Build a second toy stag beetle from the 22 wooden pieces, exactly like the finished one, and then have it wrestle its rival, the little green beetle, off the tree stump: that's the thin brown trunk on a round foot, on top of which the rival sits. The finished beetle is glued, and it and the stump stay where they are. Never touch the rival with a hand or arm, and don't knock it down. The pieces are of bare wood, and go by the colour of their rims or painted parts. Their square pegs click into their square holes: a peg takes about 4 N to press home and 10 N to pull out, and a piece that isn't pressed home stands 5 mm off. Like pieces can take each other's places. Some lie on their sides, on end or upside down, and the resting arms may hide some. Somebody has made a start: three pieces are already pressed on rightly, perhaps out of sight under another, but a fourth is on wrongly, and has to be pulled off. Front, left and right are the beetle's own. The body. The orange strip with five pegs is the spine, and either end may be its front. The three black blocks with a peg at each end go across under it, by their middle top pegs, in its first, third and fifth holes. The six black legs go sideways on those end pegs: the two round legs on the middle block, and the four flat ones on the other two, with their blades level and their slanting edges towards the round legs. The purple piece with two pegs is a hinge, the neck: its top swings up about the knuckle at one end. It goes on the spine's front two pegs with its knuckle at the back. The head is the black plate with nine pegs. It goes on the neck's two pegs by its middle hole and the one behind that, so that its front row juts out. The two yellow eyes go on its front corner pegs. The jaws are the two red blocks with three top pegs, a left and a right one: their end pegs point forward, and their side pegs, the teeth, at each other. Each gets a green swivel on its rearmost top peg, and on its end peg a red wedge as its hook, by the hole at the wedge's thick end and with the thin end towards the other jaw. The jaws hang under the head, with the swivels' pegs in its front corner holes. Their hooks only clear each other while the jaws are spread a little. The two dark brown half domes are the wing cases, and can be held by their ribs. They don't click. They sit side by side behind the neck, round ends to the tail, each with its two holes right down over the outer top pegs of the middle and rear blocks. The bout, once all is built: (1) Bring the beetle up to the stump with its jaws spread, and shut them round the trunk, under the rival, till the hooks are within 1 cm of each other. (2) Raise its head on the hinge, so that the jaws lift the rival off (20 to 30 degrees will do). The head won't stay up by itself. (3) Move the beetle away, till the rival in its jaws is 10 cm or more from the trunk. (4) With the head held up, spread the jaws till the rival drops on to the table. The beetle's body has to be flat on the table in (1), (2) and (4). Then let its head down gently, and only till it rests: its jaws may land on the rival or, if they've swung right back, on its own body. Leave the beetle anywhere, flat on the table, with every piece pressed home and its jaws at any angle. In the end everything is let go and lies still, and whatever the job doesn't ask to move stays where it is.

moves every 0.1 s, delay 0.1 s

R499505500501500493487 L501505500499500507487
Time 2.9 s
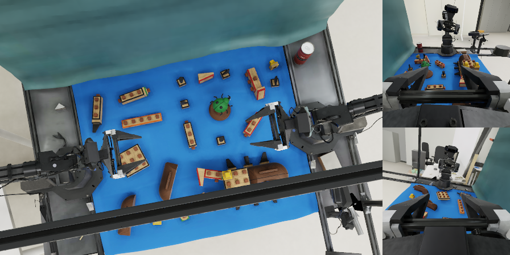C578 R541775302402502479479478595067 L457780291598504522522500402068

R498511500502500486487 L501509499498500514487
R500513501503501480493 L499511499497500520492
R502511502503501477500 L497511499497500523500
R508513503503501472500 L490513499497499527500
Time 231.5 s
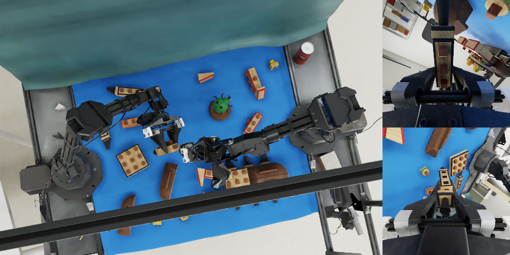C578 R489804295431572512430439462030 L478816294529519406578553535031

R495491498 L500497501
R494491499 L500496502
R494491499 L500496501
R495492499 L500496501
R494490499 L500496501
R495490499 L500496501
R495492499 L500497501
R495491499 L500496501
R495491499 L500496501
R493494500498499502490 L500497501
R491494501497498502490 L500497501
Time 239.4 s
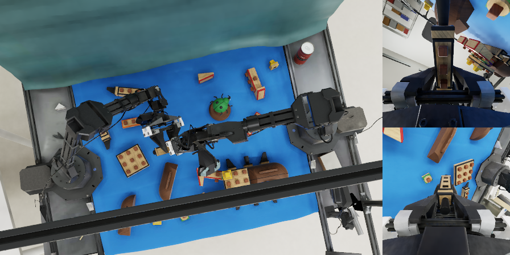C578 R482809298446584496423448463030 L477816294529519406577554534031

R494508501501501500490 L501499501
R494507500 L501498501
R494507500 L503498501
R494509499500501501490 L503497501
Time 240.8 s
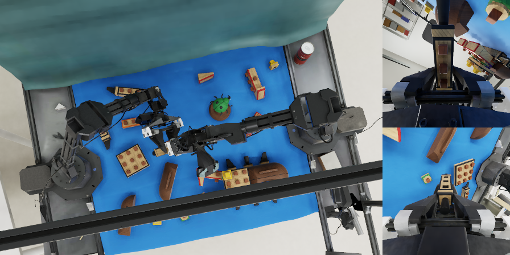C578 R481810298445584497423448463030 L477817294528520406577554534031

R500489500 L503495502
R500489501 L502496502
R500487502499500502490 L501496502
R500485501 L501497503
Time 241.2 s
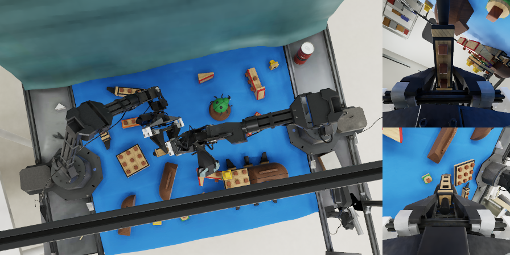C578 R482810298446584497423449463030 L477816294529519406577554534031

R500484502 L501498503
R500483502499500503490 L500498501
R500481502499500503490
R501481501498500503490 L499499502
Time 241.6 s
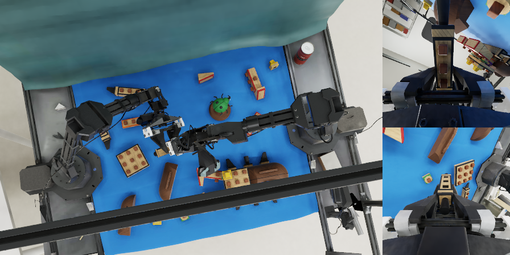C578 R482809298446584496423449462030 L478816294530518406577553535031

R501479502498500503490 L499501502
R502477500498499503490 L499501501
R502475501499499504490 L497503502
R501476501499500504490 L497503502
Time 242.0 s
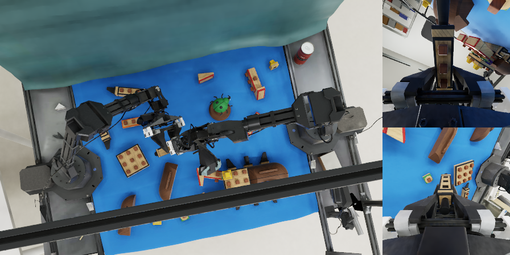C578 R483808298447584495423449462030 L479815294531518406577553535031

R500477500499500504490 L496505501
R499479500499500504490 L496506500
R499480500499500504490 L496506501
R499479501499500504490 L495505501
R499479500499500504490 L495506502
R500478501499500504490 L496505501
R499479500499500504490 L496506501
R499479500499500504490 L496506501
R499478501499500504490 L495506501
R500478501499500504490 L495507501
R499479500499500504490 L495506502
R499479500499500504490 L496506501
R499478501499500504490 L495506501
R499479500499500504490 L496506501
R499480500499500504490 L495506501
R499479499499500504490 L495507502
R499480500499500504490 L495506500
R499480500499500504490 L496506502
R499479500499500504490 L495506502
R499479500499500504490 L495506501
R499479499499500504490 L495506501
R499479499499500504490 L495506501
R498479500499500504490 L495507501
R498479500499500504490 L495506500
R499488500499500502490 L497506501499501501490
R499496501500500501490 L498506500498501500490
R499496501 L498507500
R499495502 L497507500
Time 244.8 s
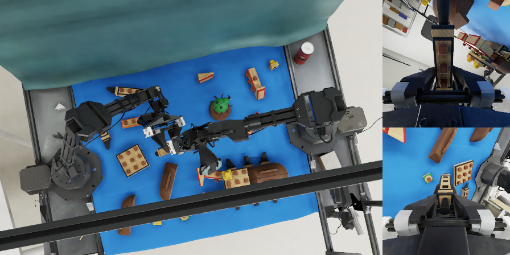C578 R483807298447584495423449462030 L479814294531517406578552535031

R500497500500500500525 L498507500
R500497502500500500525 L498507501
R500496501500500501521 L498507500
R500497501 L498507501
R500494500 L498507501
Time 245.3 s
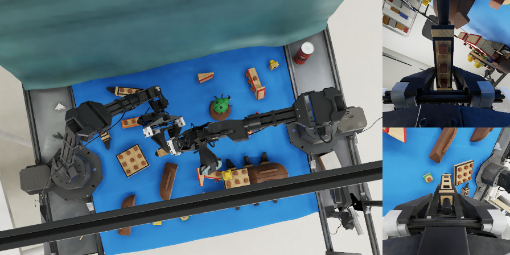C578 R483807298447585495423449462054 L479814294531517406578552535031

R500496500 L498507501
R500495501 L499508502
R499495500 L499507501
R499494499 L499508501
R499496501 L499508501
R499495499 L498508501
R500495499 L499508502
R500496499 L499508502
R499495500 L499508501
R500497500 L498507501
R505486500 L499508502
R509475501 L498507501
R515462502 L499507502
R520456502 L499508502
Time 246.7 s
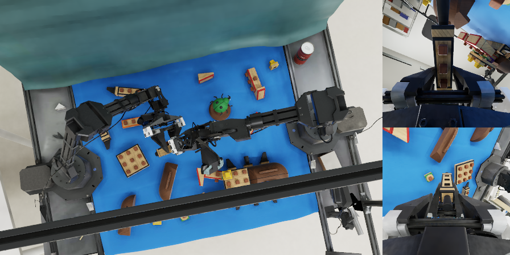C578 R485804299447585495422450462054 L479814294530517406578551534031

R528452503499501500500 L499508502
R534451504499501499500 L499507501
R549460507499502496500 L498507501
R561471509499502494500 L499507502
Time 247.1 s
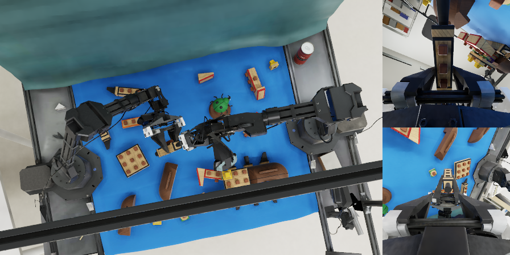C578 R496790300449586495421451462054 L479814294530516406578552534031

R569484511499503492500 L498489502504502500490
R572491510499503491500 L498472504508505499490
R571498510500503491500 L498470508521511497490
R570502511500503491500 L497479511531516494490
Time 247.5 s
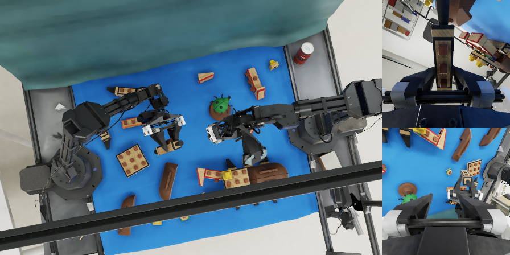C578 R520782304456590496417457464054 L478809295527522406580549534031

R563506510500503492500 L497495520538520493490
R556508509500503492500 L499505528541521492490
R547511507500502492500 L502509539544522492490
R541512507500502493500 L504508546545522492490
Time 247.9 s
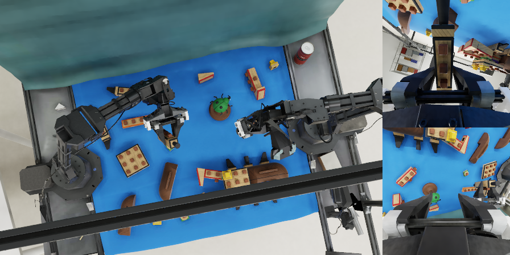C578 R541782308462593497413463466054 L477808301508559420591528530031

R533513505500502493500 L507502554545522492490
R528512505500502494500 L510498560545522492490
R516510502500501495500 L513494565545522493490
R506508501500501496500 L517493568546522494490
